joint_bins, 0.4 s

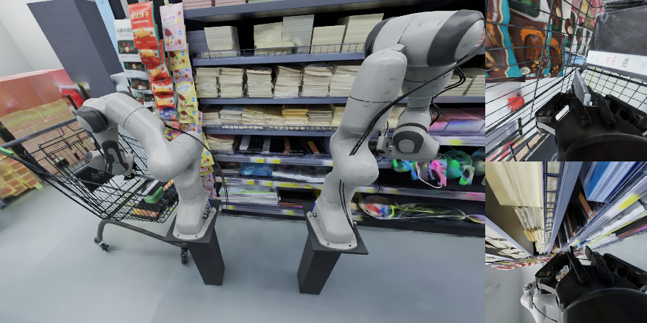R joints -97 0 36 -156 64 100 111, 322 -434 165, 62 70 -35, -23 -26 -94, 35. L joints 74 50 -9 -100 -58 144 28, 351 868 -59, 60 -10 -80, -80 -3 -60, 35. Camera -526 -7 689, 80 11 -58, 10 -99 -6

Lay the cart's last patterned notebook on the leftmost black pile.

128 128 128 128 128 128 128 102 128 128 129 128 127 128 128 101
